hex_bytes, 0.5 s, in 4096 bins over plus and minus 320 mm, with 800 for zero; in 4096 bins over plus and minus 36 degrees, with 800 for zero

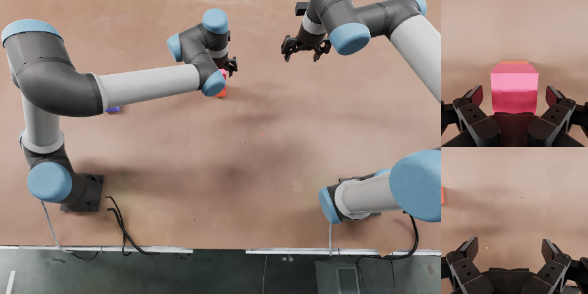R 257 773 564, 0 100 0, 100 0 0, 85. L -21 941 615, 1 100 1, 100 -1 -1, 85. Camera 1060, -1 95 32, 100 1 0

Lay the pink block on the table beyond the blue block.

80080080080080080000F8017FD8717FE7F6806787
